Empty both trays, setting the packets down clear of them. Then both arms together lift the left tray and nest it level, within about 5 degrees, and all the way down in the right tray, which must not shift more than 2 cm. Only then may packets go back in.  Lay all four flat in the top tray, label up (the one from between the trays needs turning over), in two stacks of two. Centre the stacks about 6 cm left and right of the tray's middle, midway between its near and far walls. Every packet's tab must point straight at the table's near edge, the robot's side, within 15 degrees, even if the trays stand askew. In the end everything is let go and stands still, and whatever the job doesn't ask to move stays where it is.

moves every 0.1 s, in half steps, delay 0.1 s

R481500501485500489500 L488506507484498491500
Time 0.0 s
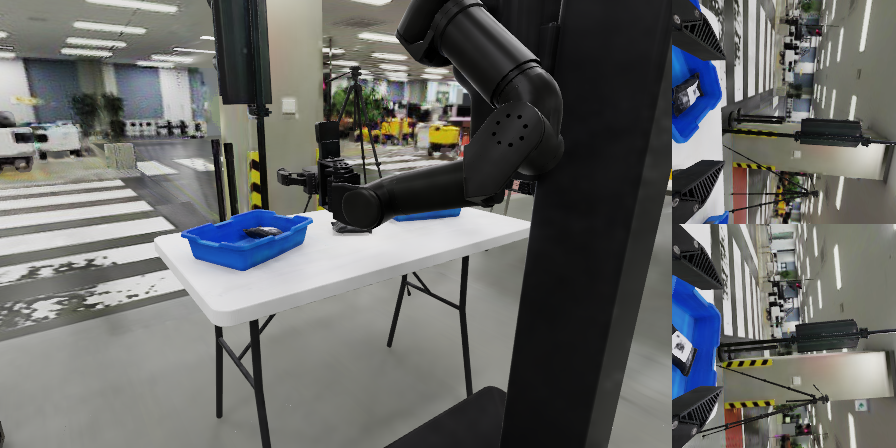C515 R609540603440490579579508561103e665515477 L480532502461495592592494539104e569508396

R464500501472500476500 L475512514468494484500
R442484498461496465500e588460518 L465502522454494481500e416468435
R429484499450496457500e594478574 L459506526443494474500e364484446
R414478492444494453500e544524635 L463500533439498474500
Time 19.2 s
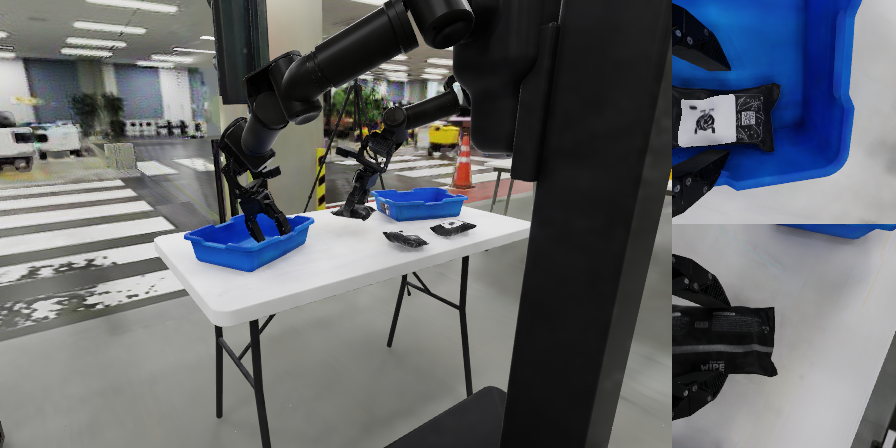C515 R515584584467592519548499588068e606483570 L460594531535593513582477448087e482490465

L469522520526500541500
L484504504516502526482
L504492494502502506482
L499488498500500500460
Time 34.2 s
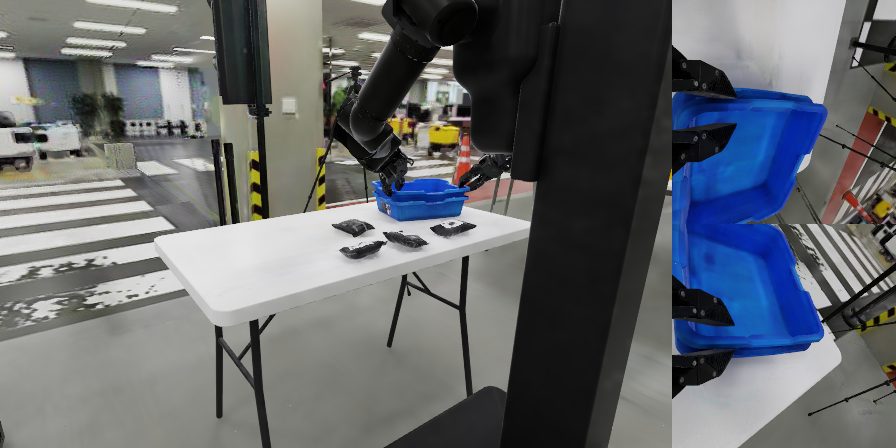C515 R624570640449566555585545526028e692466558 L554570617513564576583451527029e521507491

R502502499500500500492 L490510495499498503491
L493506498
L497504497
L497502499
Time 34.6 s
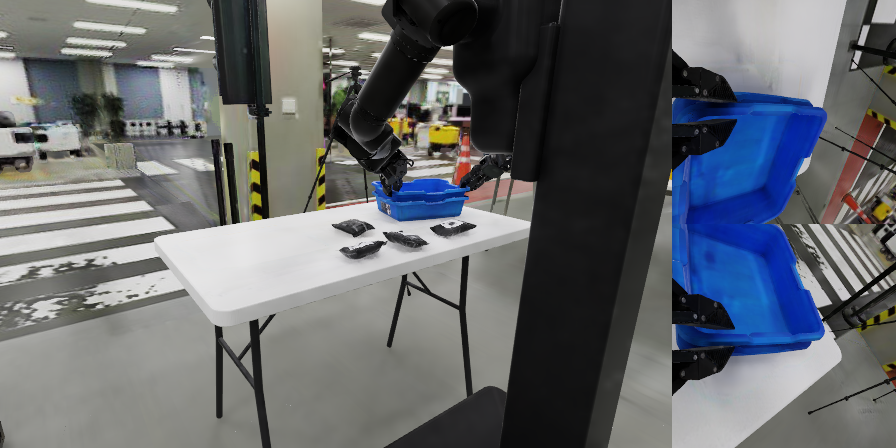C515 R625570640449566555586544526020e692466558 L553571617511564576583452528019e521507490

L497502499
R500498500500500500518 L497502499498500501520
R500498500500500500519 L497500499498500501520
R501498502500500500514 L498498501500500500514
R503498501499500498505 L498498501500500500505
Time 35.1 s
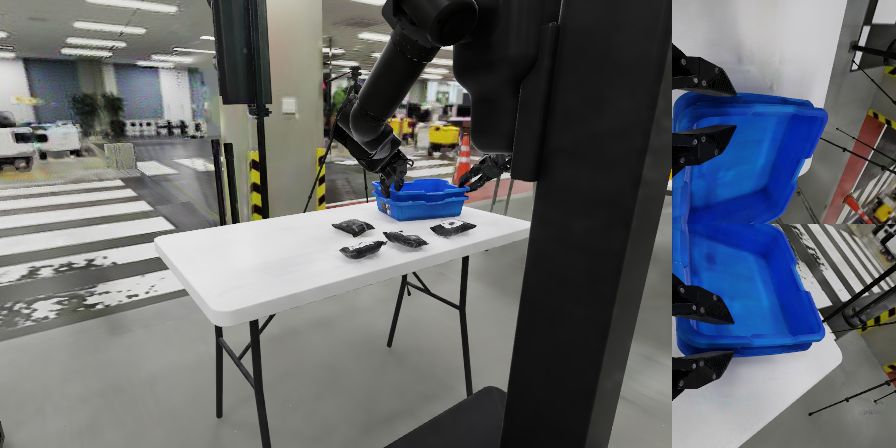C515 R624570640449566555585545526035e692466558 L553571616511564576583452528036e521507490

R503498503
R503496503
R503498503
R503498503
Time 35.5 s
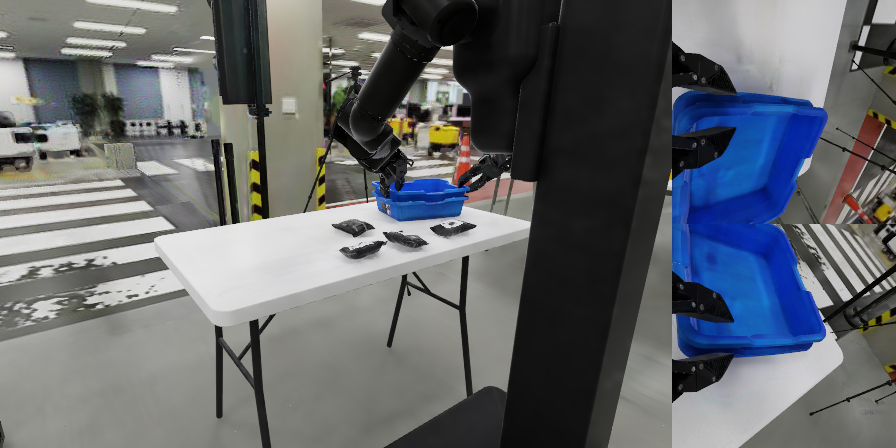C515 R624570640449567554586544526037e692465558 L553571616511564576583452528038e520507490

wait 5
R510472488 L499484492
R521444475500498500500 L497470482
R513448455504478494500 L493462469498500501500
R499462434507460489500 L486462458494498502500
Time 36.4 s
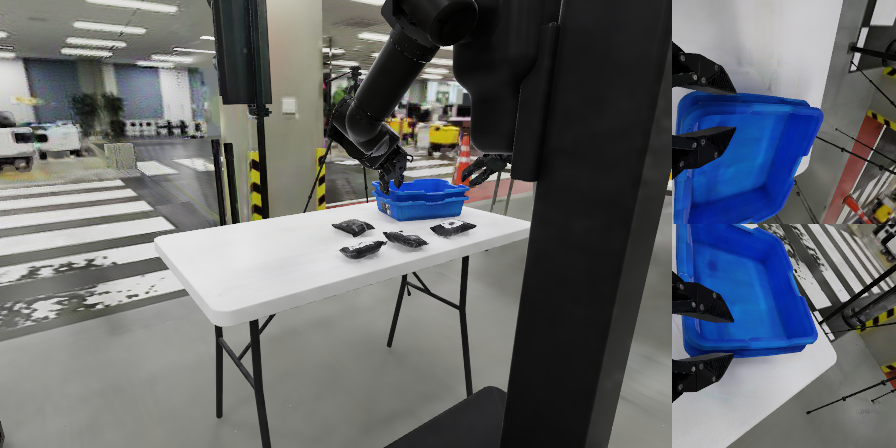C515 R626563637448566554585543530037e695458556 L552567614511565575583453529038e517507488

R485488425509444484500 L479466455491496505500
R474504426513434482500 L475474452490496508500e462494478
R471510430513434482531 L470490447486494509500e464492479
R473508433512434481531 L461500448483494513500
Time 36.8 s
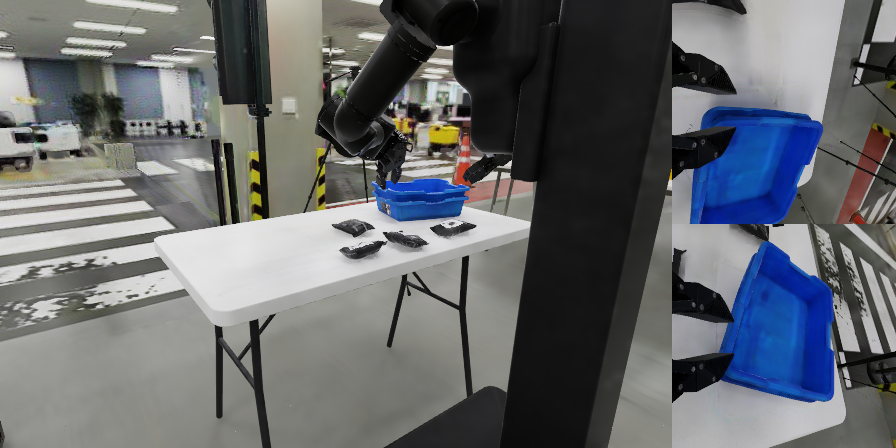C515 R623560622436569534568530567041e696452555 L547561604505571570584459536038e510508483

R470506432512434481540 L463510448482494513540
R463504435513432482540 L459516449482492513540
R461510431513432484533 L461524448483492511540
R462512433513432484520 L461532448483492511536
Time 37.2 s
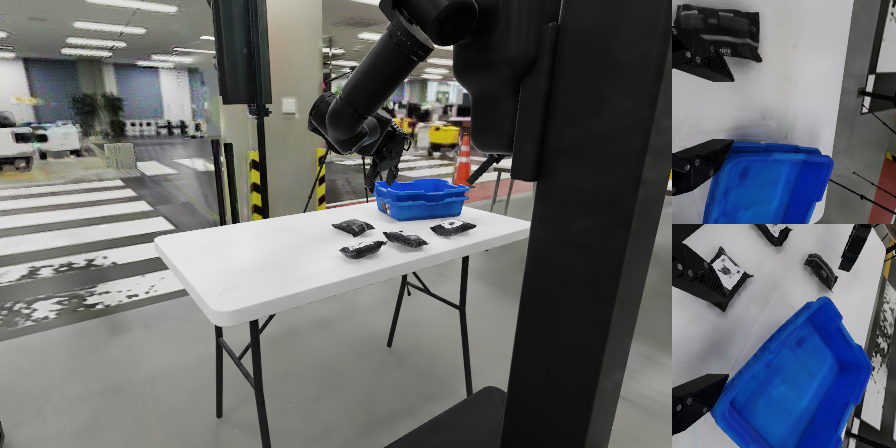C515 R618562608437577508529514595089e696453556 L538564593493580560585473545072e506507479

R463530429511432483508 L463540448481492511525
R459540432511432485500 L466542449483492511514
R460550427511432483500 L466544449483494511505
R460552427513432482500 L463544448481494511500
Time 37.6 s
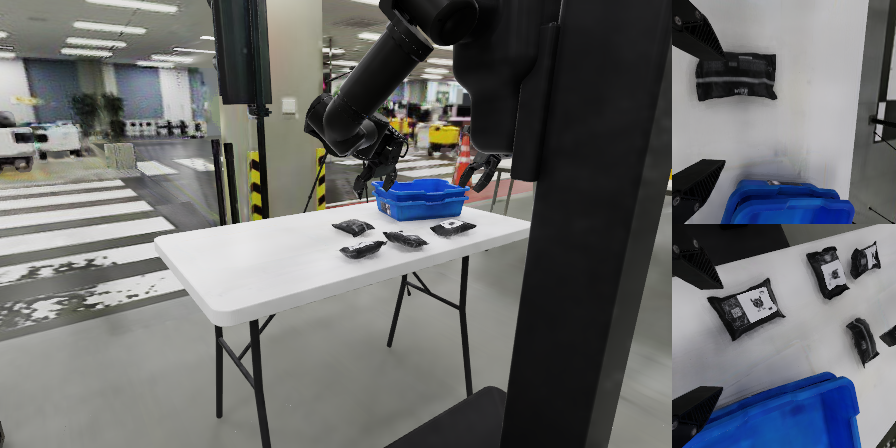C515 R612570594451586487480504598104e693461558 L529571582483586548584487553103e504508477

R463544435510442488500 L468538454483494511500
R469540441507450489500 L473536461486494509500
R483524466504472492500e487542499 L485522478493496505500
R488506485500492500500e498522494 L495510491
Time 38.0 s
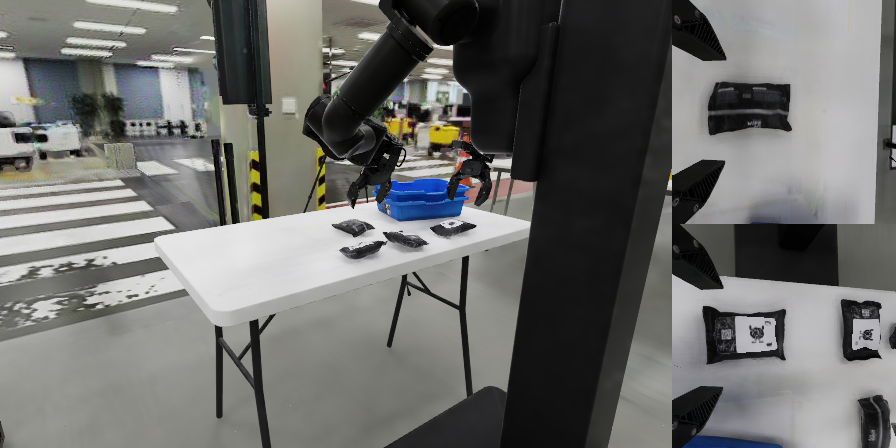C515 R606578583468592477444501583104e688471561 L523577574475589538582498557103e504508475

L499504498
R500502496
hold
hold
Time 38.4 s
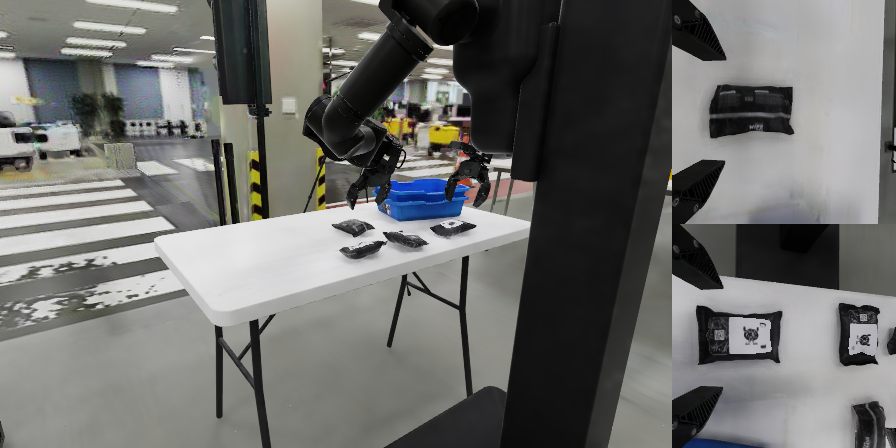C515 R606579582468592477442501582104e687474560 L523578573475589538582499557103e504509475

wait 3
R491522493 L496524506
R482546485 L492548514
R479562478 L490564514498498501500
R479568478497502499500 L491568516
R483560483497502499486 L489558517500498500486
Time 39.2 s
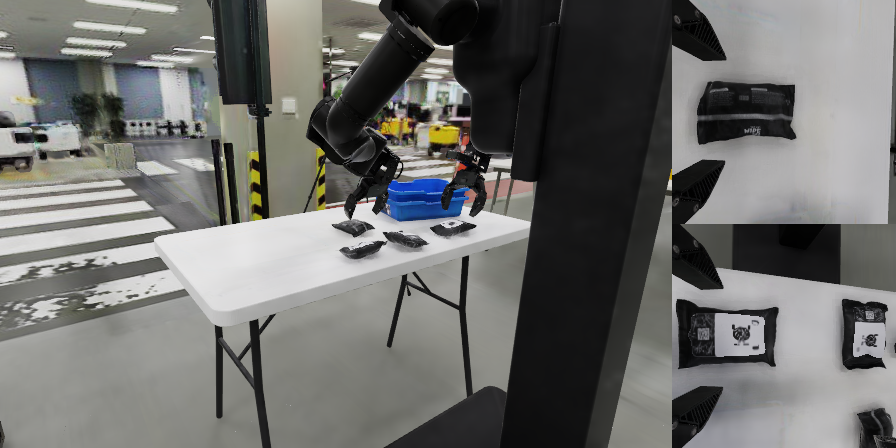C515 R602588580467592477442500582104e684481560 L521588576474589538582499558103e507509477

R485550484500502500486 L487546518500498500486
R493526494500502500460 L493522511500498500460
R500508494499500498460 L500502504500500500460
R503498501500500500460 L503494501500500500460
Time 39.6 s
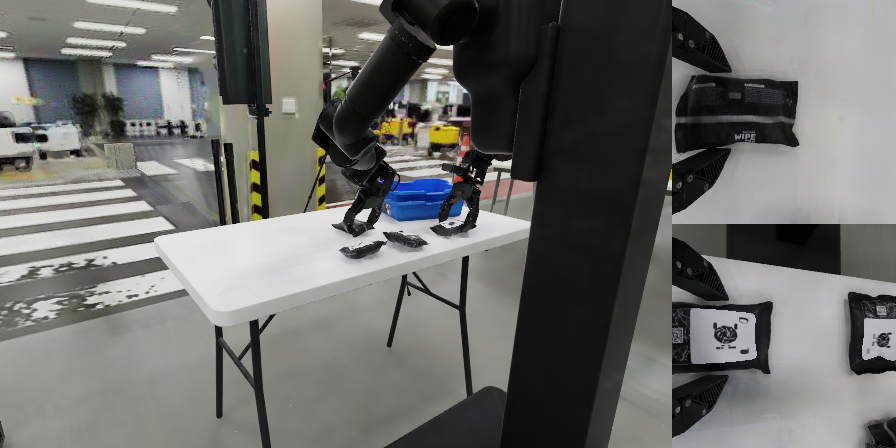C515 R599596578467592477443501582077e681487559 L519596578474589537581499559077e510510480

R500496500500500500460 L504494500499500498460
R502494499500500500460 L504492500499500498460
R500490500500500500460 L503490501500502500460
R500446500500500500460 L501446502500502500460
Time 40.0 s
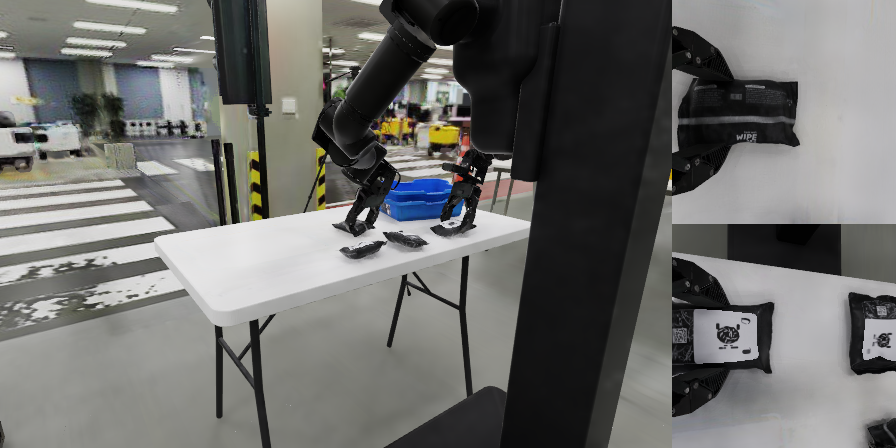C515 R600595578468592477443501582065e681485559 L520595578474589537581499559066e510509480

R498406501 L498404501
R494430507 L498426511
R494476502 L502474510
hold
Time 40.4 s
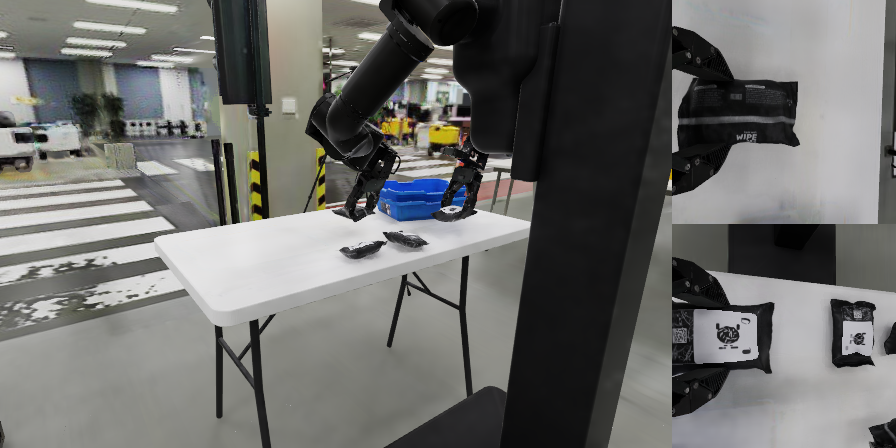C515 R599583578467592477443501582065e685479560 L519583578474589537581500559066e506507479

hold
hold
R501470521500514500490 L492472484
R499440543500526500490 L482444470
R495408577503540501490 L480422469510502492490
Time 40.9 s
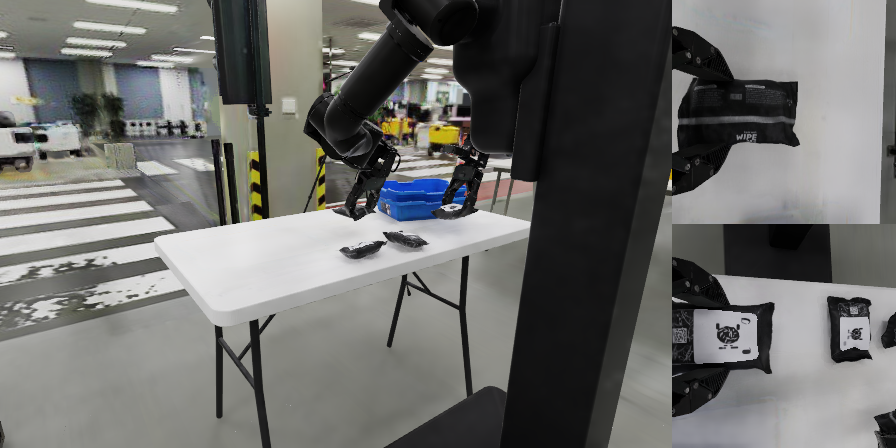C515 R600580580466592478449502586065e685477560 L518580576474590536581500558066e504507476

R491390591503550501490 L491412469518506485490
R491406608504558500490 L505424479531512474490
R490430615504562500490 L523436493542518463490
R491464623503568501490 L526448495544520458490
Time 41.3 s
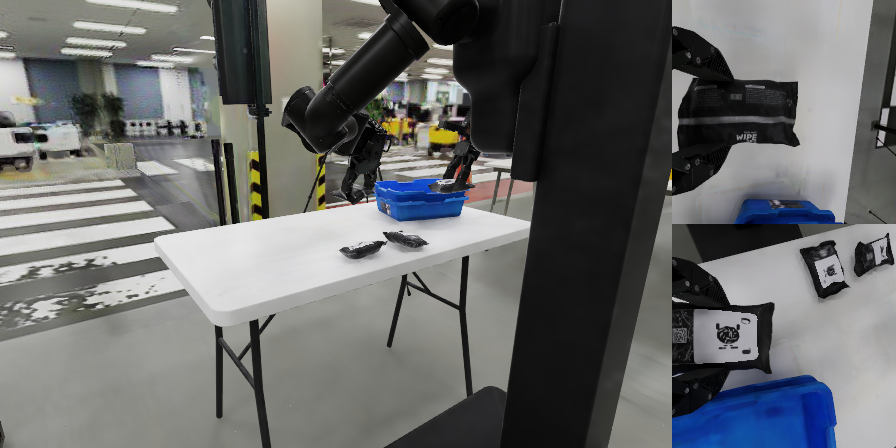C515 R600562598461592493486502599065e686470562 L519564571491585553583477551066e493505462

R490482632503574503490 L525450499544520458490
R492494631501576502490 L525452499544518458490
R490492634501576502490e417580518 L527452498545518455490
R487492631501576504490e399580521 L526454496545518455490e510510447
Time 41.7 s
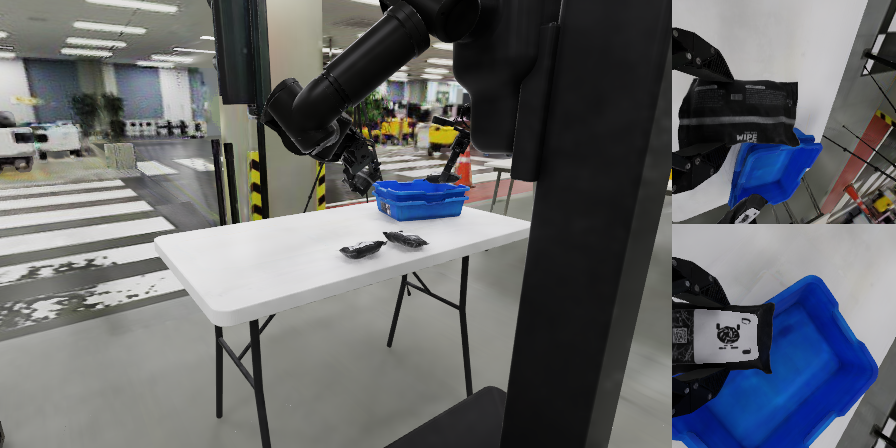C515 R599560624465592515539500592065e676480566 L526553572527559576575437523065e488503444

R485494625500576504490 L520460497542518459490e519520465
R489522600500560504490 L523460498543518456490
R486550576498544507490 L524456502543518456490
R497590537499524503490 L526458501543518456490
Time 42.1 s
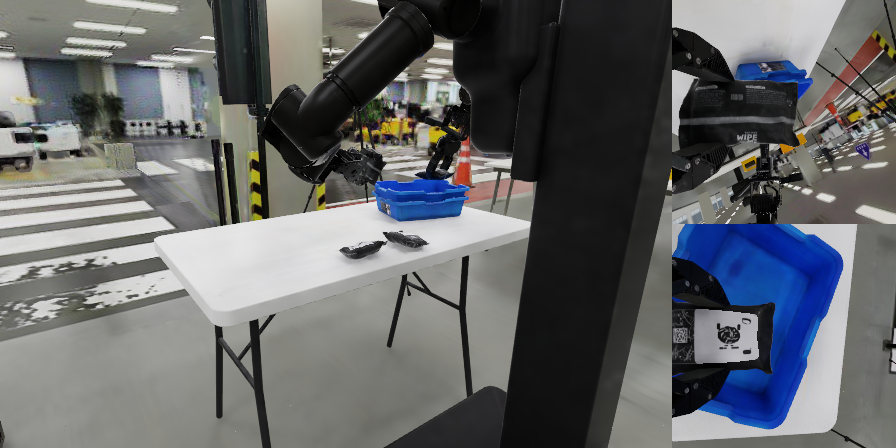C515 R598563647474592531577500564065e656492569 L533542572552517583550414487065e492507439

R499610513498510501490 L527458503545518455490
R502598495 L524468502537516463490
R504572492 L519472506531512469490
R500530500500500500521 L507482506517506483490
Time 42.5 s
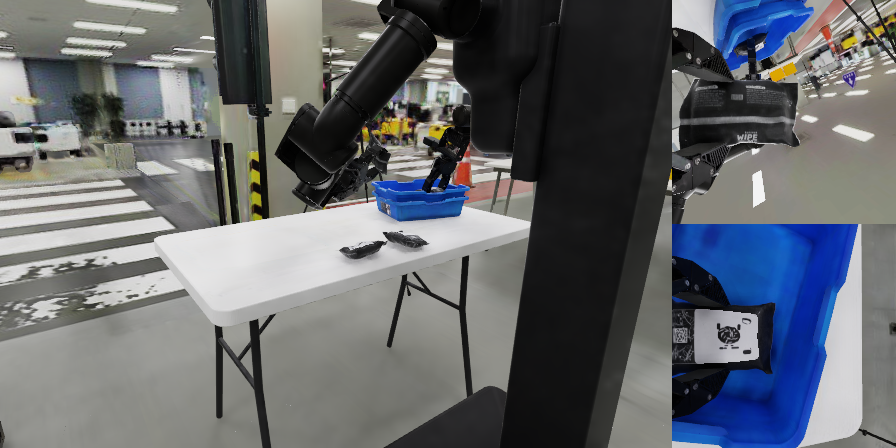C515 R597582651476592532582501557066e649497568 L539533571562475574519413455065e498513446

R501508497500500500521 L502498506
R499498503502500499517 L497498503
R501498502500500500508
hold
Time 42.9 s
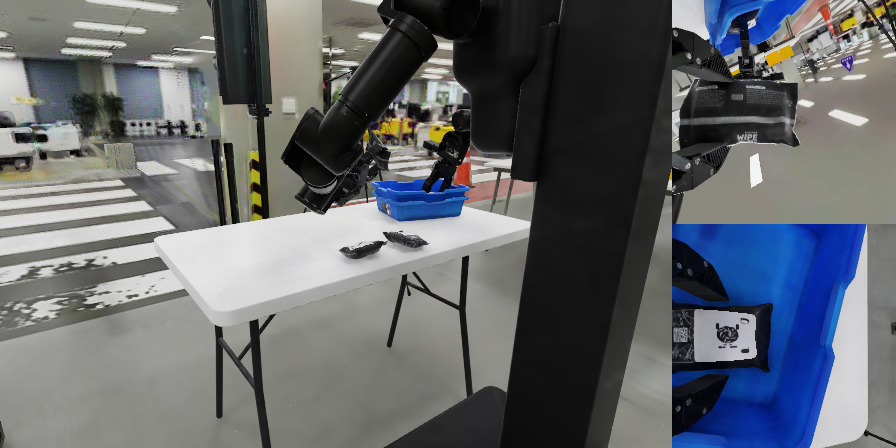C515 R597584650476592532582501557085e648497567 L539532572562469572514414451065e501514450

hold
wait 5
R500468500
R500434500
R489398498502498506500
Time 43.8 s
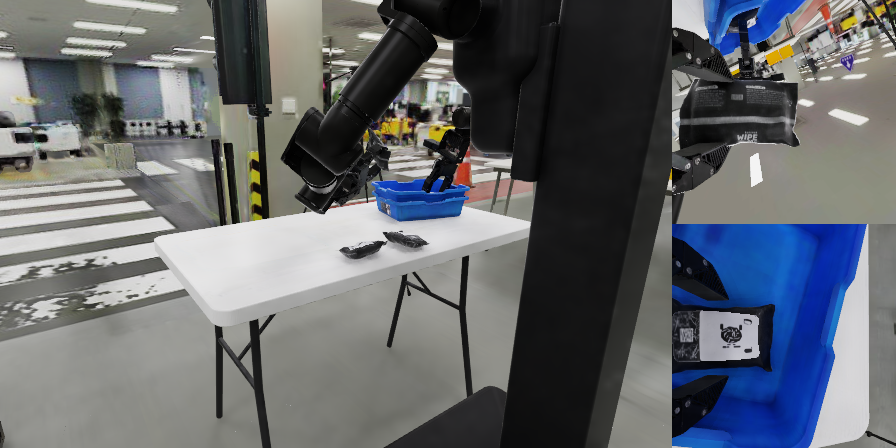C515 R598581650477592531582501557086e649496568 L539532572562469572514414451065e501514450

R481384490500498511500
R464400462495496527500
R448422436492492541500
R445448410487490550505e574520457
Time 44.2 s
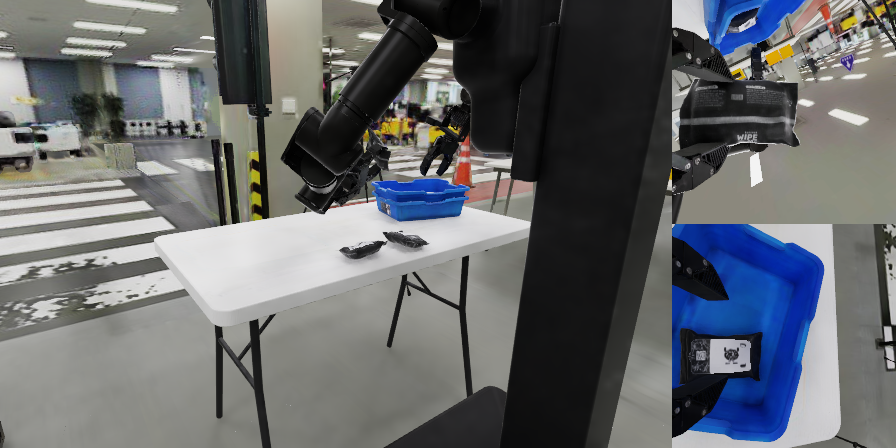C515 R592560644463589528579514560086e656495567 L539532572562469572514414451065e501514450

R436456398484490555505e577522448
R442464396484490555507
R436464392483488558505
R437464394484490555506
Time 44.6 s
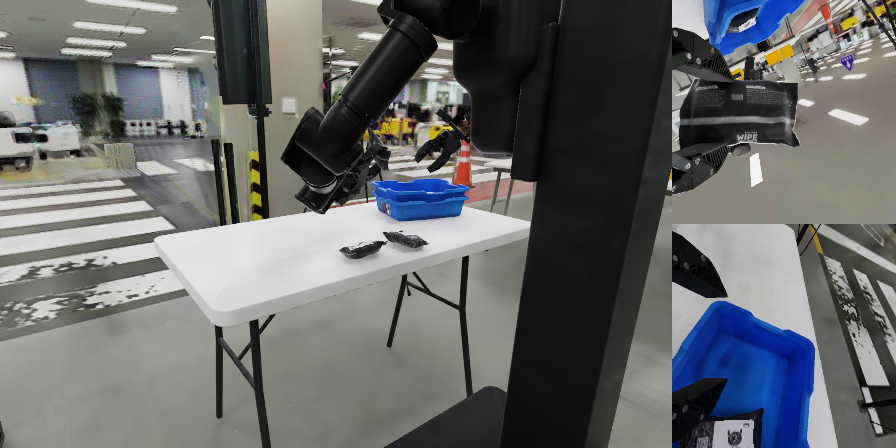C515 R577549623428568514560551562092e669501556 L539532572562469572514414451065e501514450

R433462390482490556500
R433462390483488558505
R434462392483490558500
R431462391482490556505
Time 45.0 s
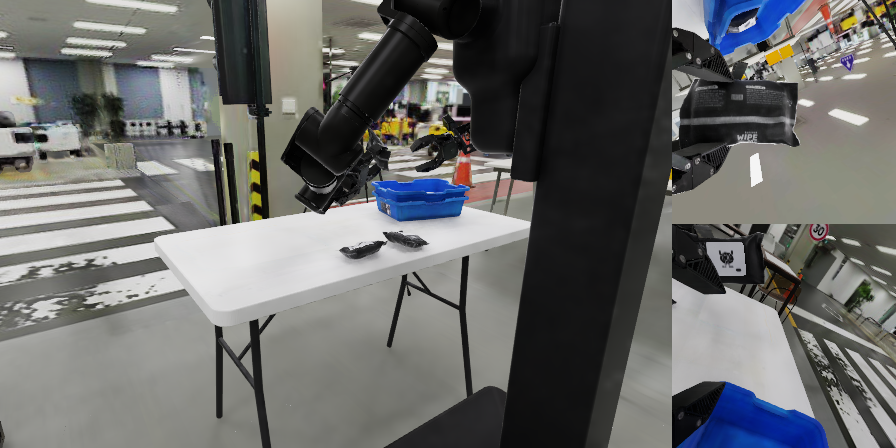C515 R562540601405533501527577558097e672509542 L539532572562469572514414451065e501514450

R431460389482488556500
R440466403484490549500
R448472417486492544500
R470488456492496524500
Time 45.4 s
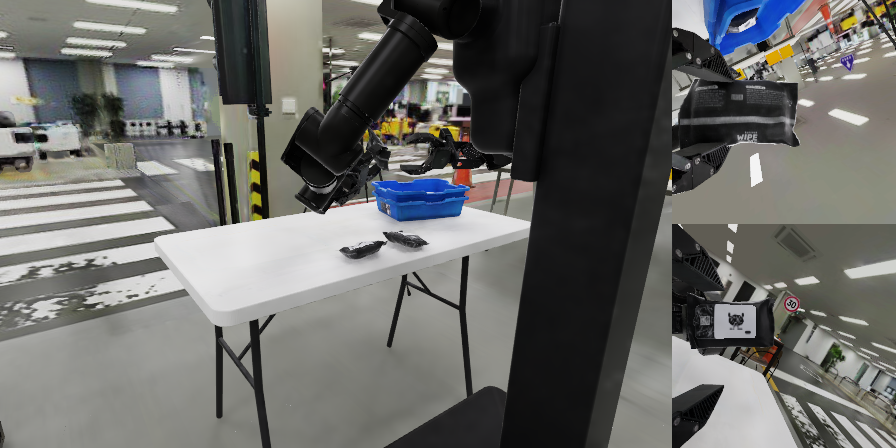C515 R549531581401494492491586550101e668518529 L539532572562469572514414451065e501514450

R490502485496498506500
hold
hold
hold
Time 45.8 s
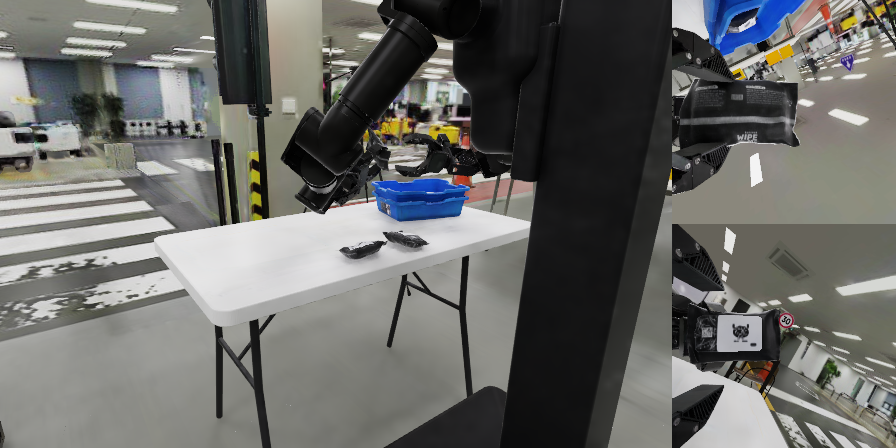C515 R547531577401487491484587547101e665520527 L539532572562469572514414451065e501514450

hold
R477494496497500499500
R452488492
R436480488497500499500
R434480489
R439482491499500503491
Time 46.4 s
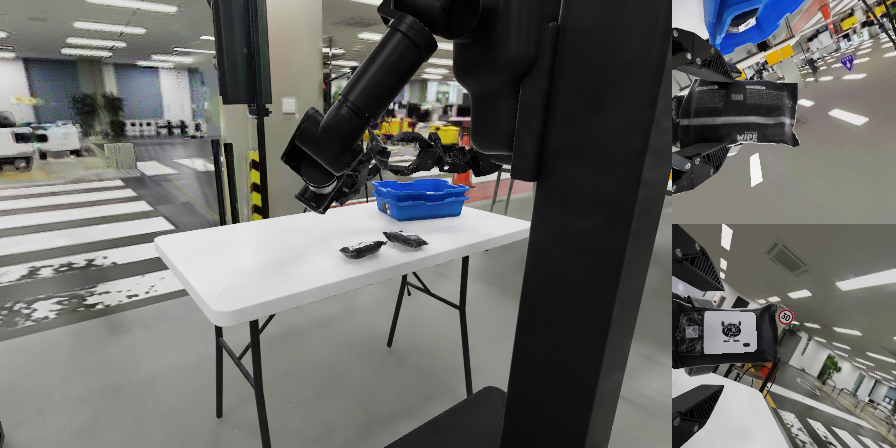C515 R537529576401489492487588546101e659522527 L539532572562469572514414451065e501514450

R444490493499500503491
R473496497500500500460
R497498499500500500460
R504500500500500500460
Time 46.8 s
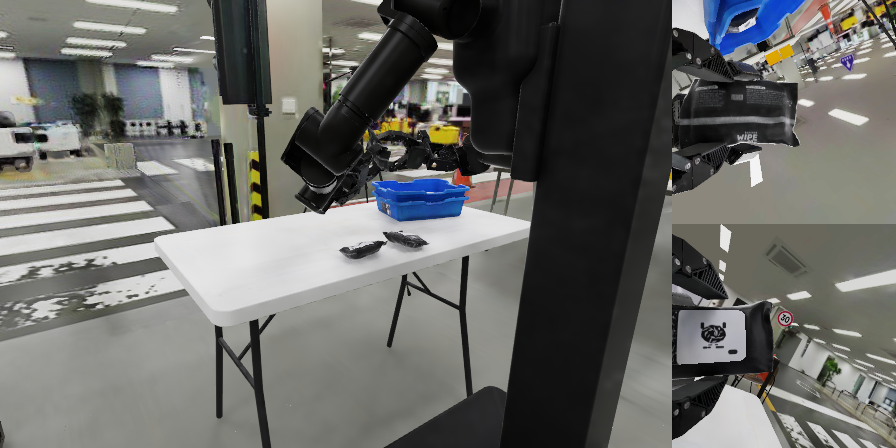C515 R529528575401489492486588546079e653523528 L539532572562468572514414450065e501514450

R501496497500500500460e508496505
R501496497500500500460e507496506
R499496498501498502460
R499496496499498503460 L500504500
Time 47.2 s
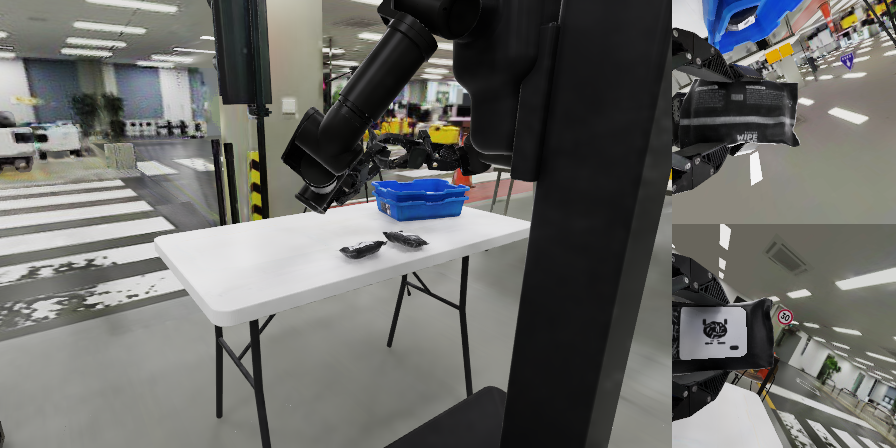C515 R530528575401489492487588546069e655523529 L540531572562468572514414450065e501514450

R499496496
R499496498
R499496498
R499496498
R499496498
R499498498
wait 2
L499502498500500500534
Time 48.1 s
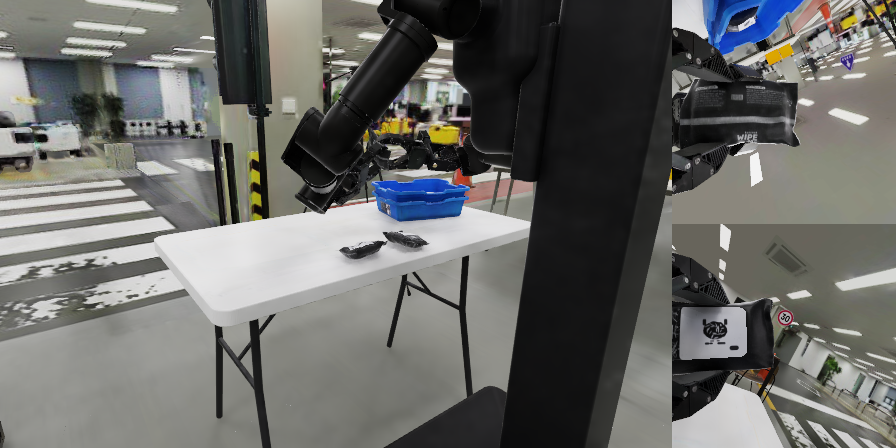C515 R530528576401489491486588545069e654523529 L540531572562468572514414450065e501514450

L499502496500500500534
L491506488500500500529
R501504508 L482508481500500500512
R522510513502504495490 L455516455500498500500
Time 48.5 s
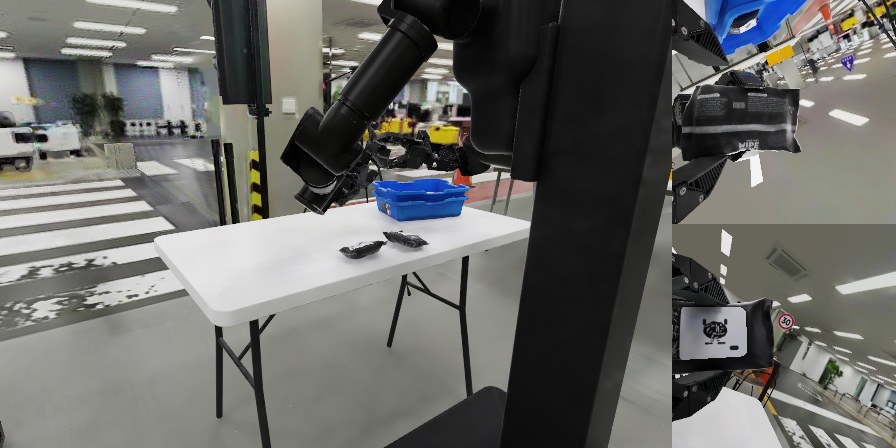C515 R530527574401487490484588544069e655522529 L539533571562469572514414451097e500514449

R542514516504504492490 L432522432502496499500
R558530547507506474490 L404516421502486499500
R564544574513508455490 L389508420499480498500
R563546606520512439490 L381496421499474498500
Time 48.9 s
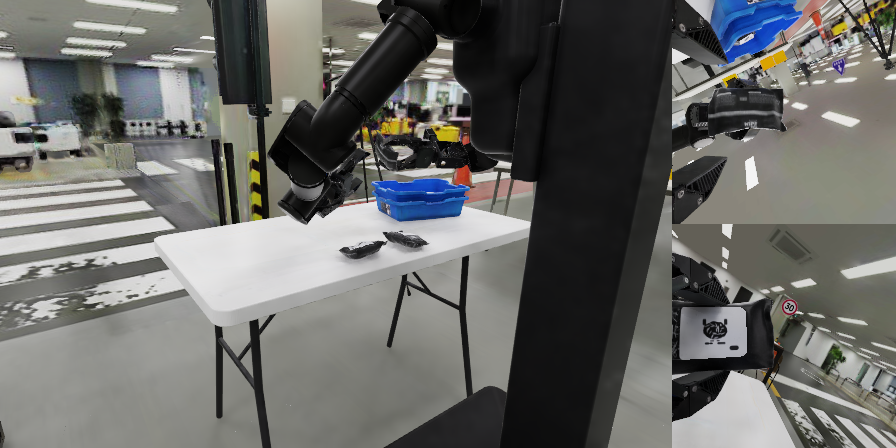C515 R538531580400501493498588548069e660520532 L523537558557469576518414452098e497511438

R558550621523514431490 L376488427502468499500e496476414
R557544628525514429490 L377484429502468499500e502478420
R557546628523514430490 L375484427501468497500
R553546625523512430490 L375484427502468499500
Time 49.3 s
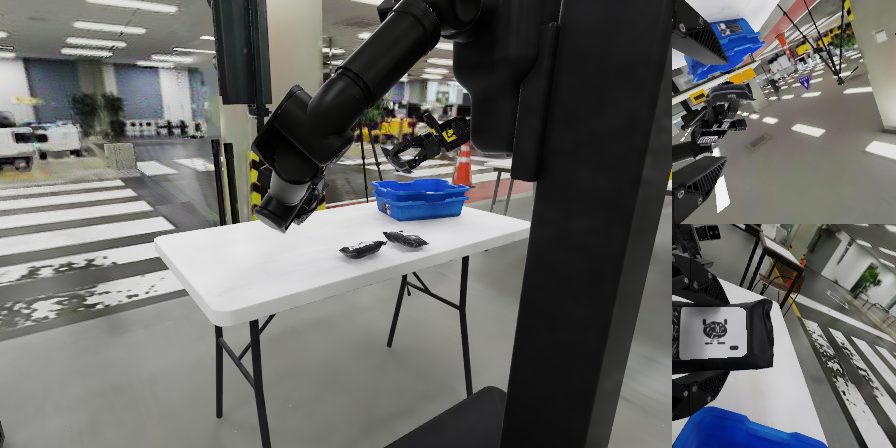C515 R551543604414550506544568558069e661511548 L497535543538469587528414458098e495505422

R553548623522512428490 L376486427502468499500
R553546623523512430490e430430588 L393488438502472499500
R550546622521512430490e419424580 L407492445500476500500
R545570598517510442490 L449492468500486500500
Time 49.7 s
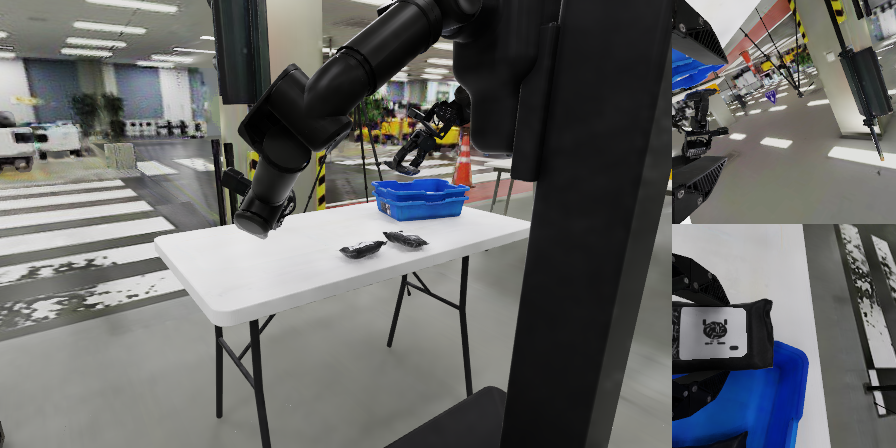C515 R562554629452584524576526560069e648500565 L473533530518469593536414464098e494500412

R529586572512508457490 L485494489e507502491
R521614533505504474490 L502494499e508508499
R507620508501500491490 L502492499
R514602497 L502494499
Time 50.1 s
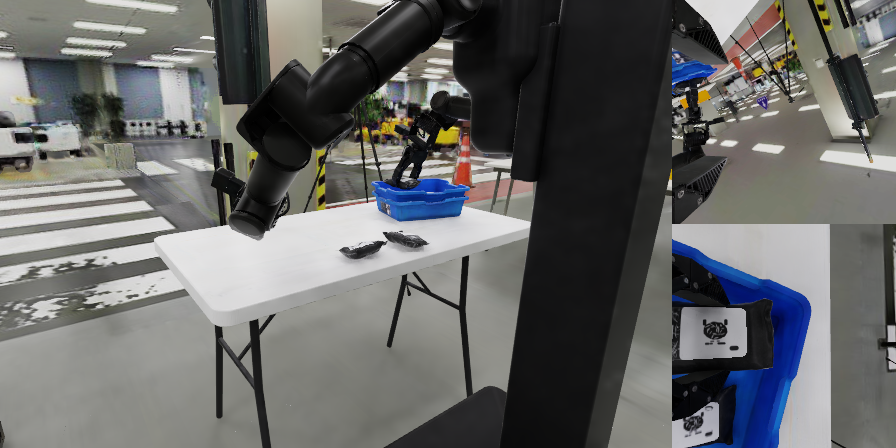C515 R566572643474591533582503558069e635494571 L469533527514470594538414467098e494499410

R515578494 L500494500
R509538501500502496518 L500494500
R508514499500502496518
R505500502501500497515
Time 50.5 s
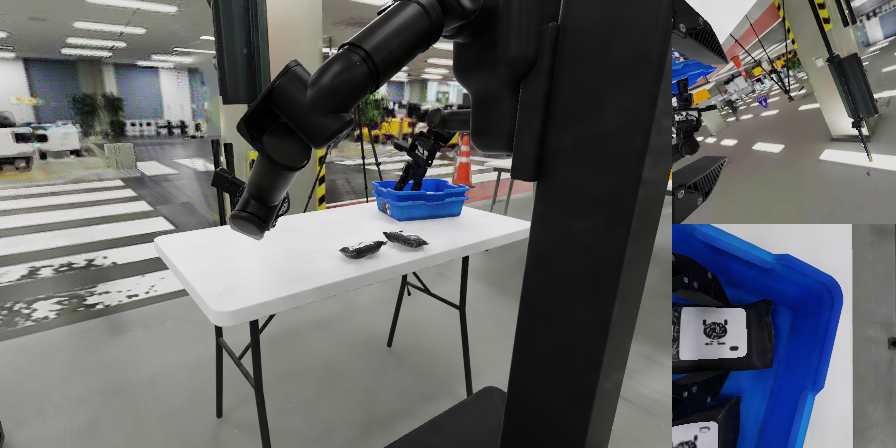C515 R567585642476592532582501558074e632496569 L469533527514469594538414466098e494499410

R505500502500500500507
R505502502
R508502504
R507502502
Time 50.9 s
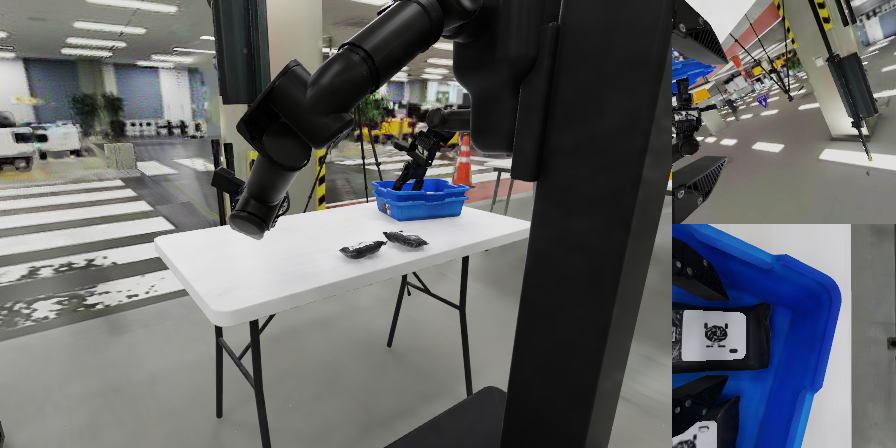C515 R567584642476592532582501558086e632496569 L469533527515469594538414466098e494499410

R504502500
hold
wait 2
R500464500
R500428500
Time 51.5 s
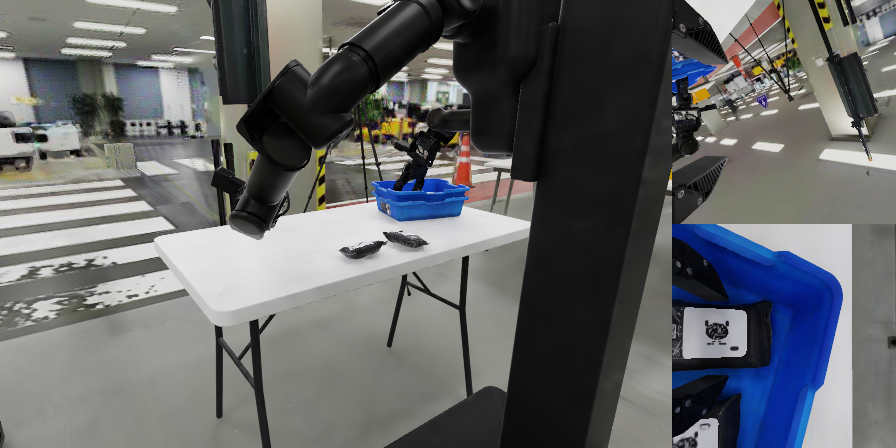C515 R568584642477592532582501558086e633496569 L469532527515469594538414466098e494499410

R495398491
R490390474
R486424428500500500500
R483462393
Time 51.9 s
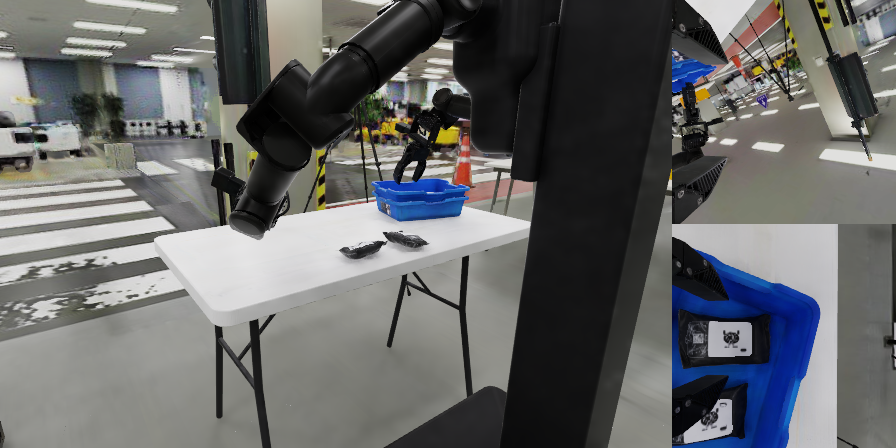C515 R568565637478592533582499557086e637497569 L469532527515469594538414466098e494499410

R478496361494498502505e524568440
R480502356494498502505e535558440
R486506354495498498515
R484508348495498498513
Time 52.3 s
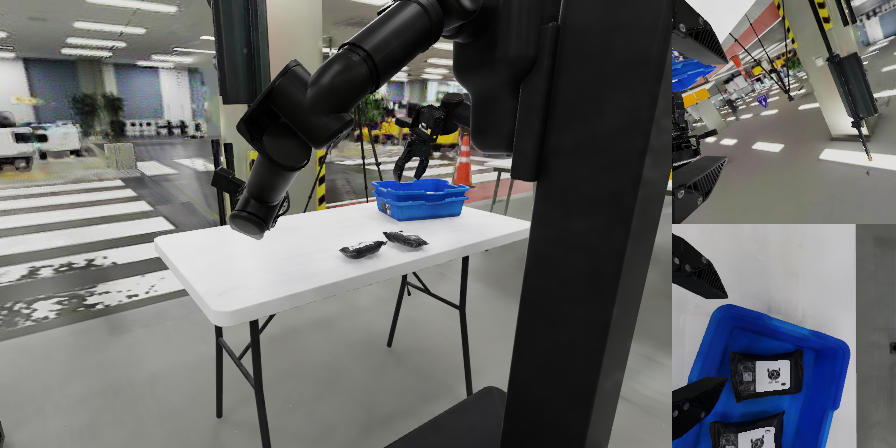C515 R565562611478593531582500557090e642508558 L469532527515469594538414466098e494499410

R480514349496498500511e535538444
R480520349496498500506e557510474
R488536353
R488550353499494496500
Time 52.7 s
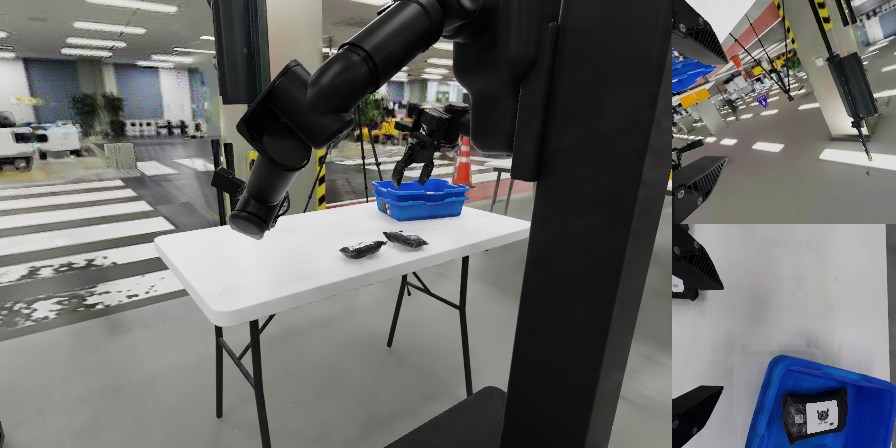C515 R561564582479593529583501556103e648515548 L469532527515469594538414466098e494499410

R484556350495496498500e515520460
R484554354495498498500e506520459
R488548372495496498500
R489542385495496498500
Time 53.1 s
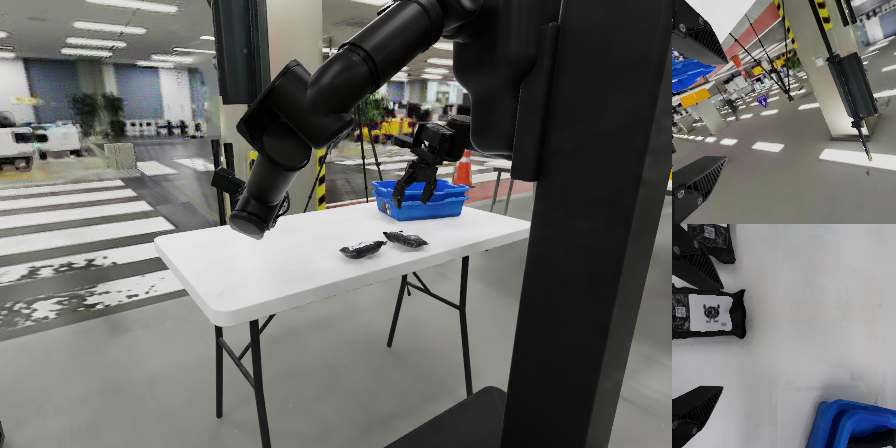C515 R558575554481594528582500557103e651519540 L469532527515469594538414466098e494499410

R493522436
R498506473
hold
hold
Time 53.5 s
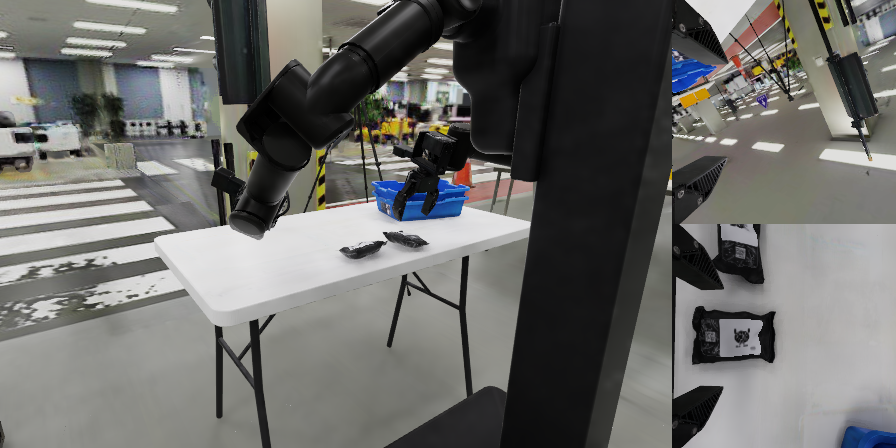C515 R557579543481595526582501557103e651521535 L469532527515469594538414466098e494499410

hold
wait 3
R495524504
R492548507
R493564509
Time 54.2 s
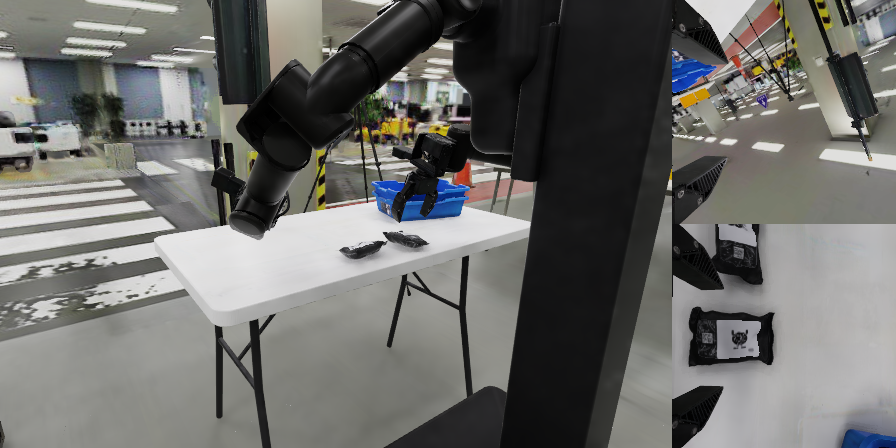C515 R556582543481595526582501558103e650521535 L469532527515469594538414466098e494499410

R493568509
R493560509500498500487
R493550509499498498487
R496524506499500498460
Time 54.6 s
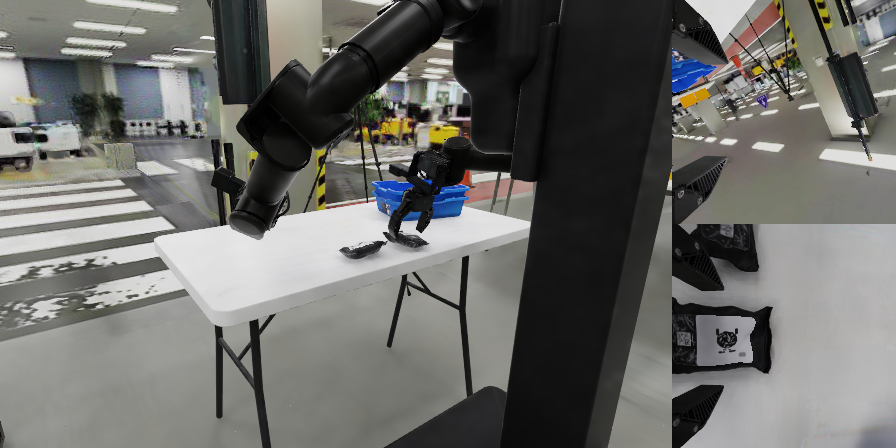C515 R554594545480595525581501558099e649522535 L469532527515469594538414466098e494499410

R501506502500500500460
R500498500500500500460
R502498499500500500460
R502496499500500500460
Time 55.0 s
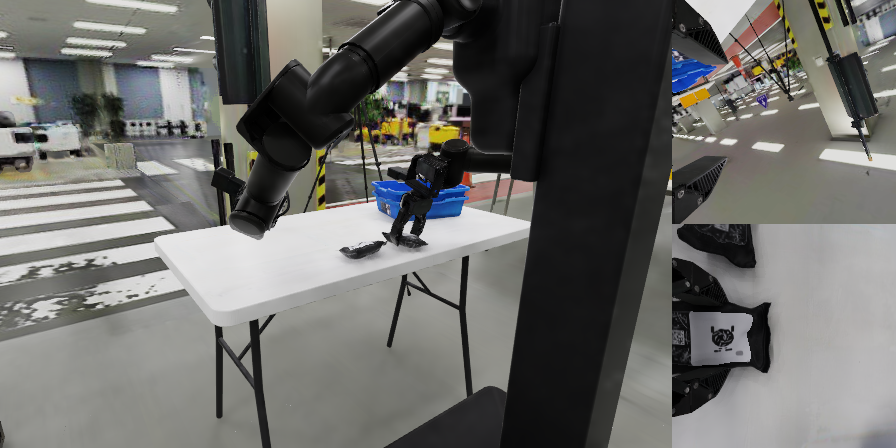C515 R554595546481595525581501558065e648522535 L469532527515469594538414466098e494499410

R502492499500500500460
R500450500500500500460
R500410500
R493434503
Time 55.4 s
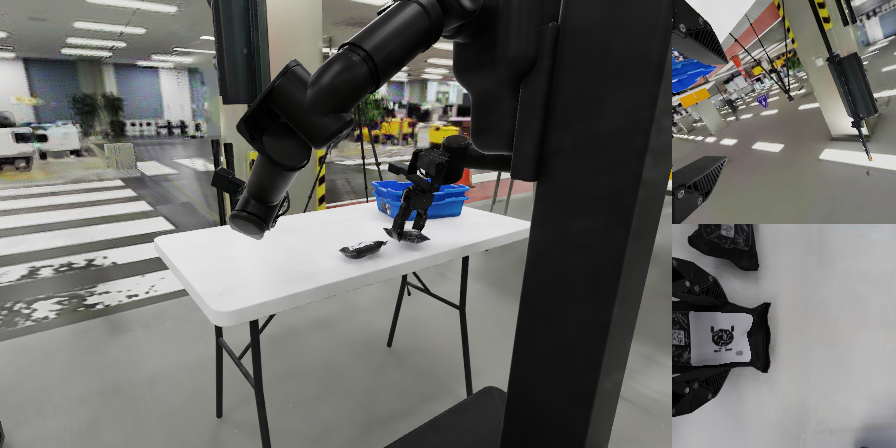C515 R555589545482595525581500558065e648522536 L469532527515469594538414466098e494499410

R493478505
hold
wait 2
R502474512
R505448524
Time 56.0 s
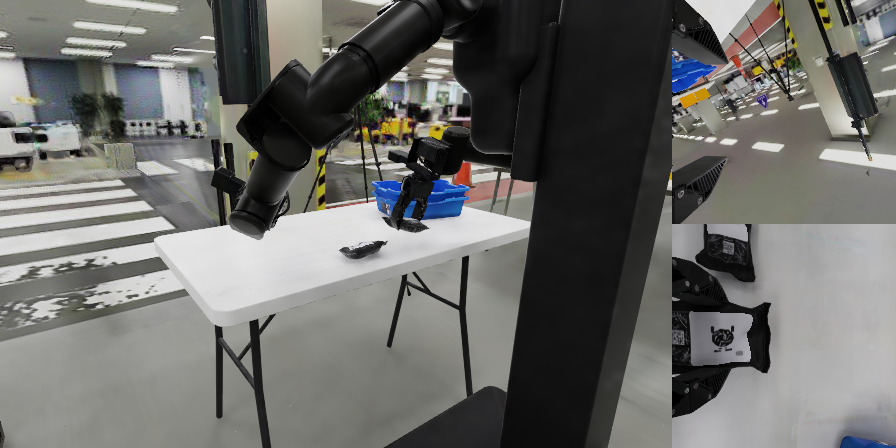C515 R554583546481595525581501559065e648520538 L469532527515469594538414466098e494499410

R506432568
R509430599
R515432631e515432601
R515436631
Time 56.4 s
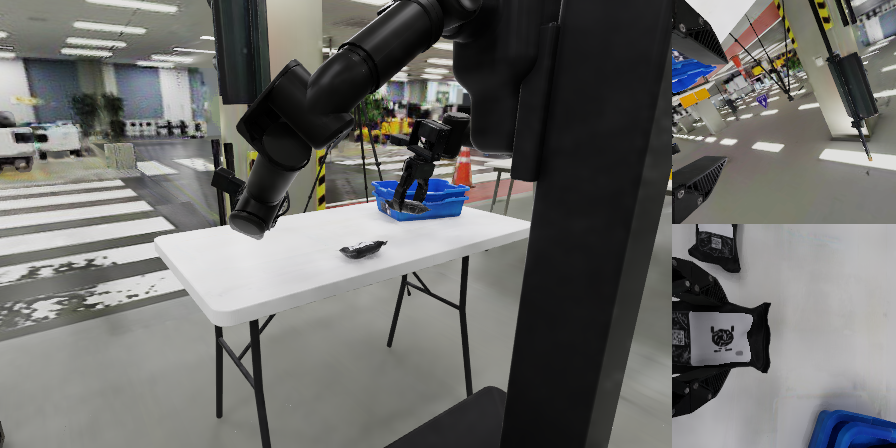C515 R557570559481595524581502559066e650514549 L469532527515469594538414466098e494499410

R519446636
R517452637
R519468640e505426564
R519482642e499428560
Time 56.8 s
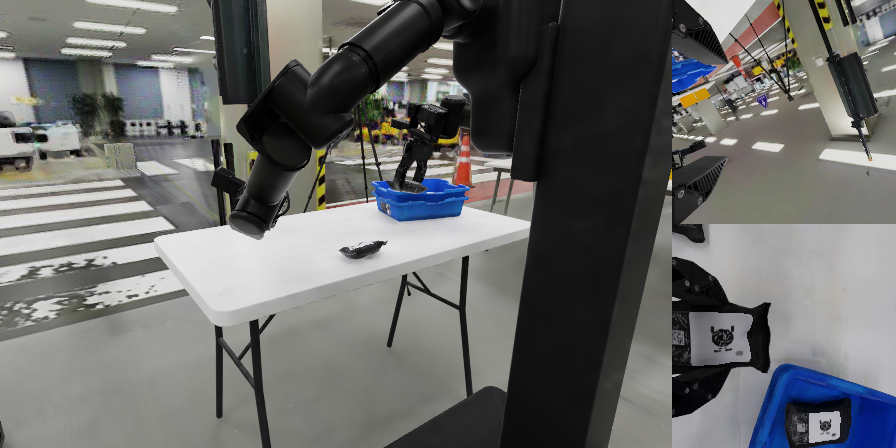C515 R560561585480595524580502559066e652502563 L469532527515469594538414466098e494499410

R527492646
R524496643502504499490
R524498643
R522496639
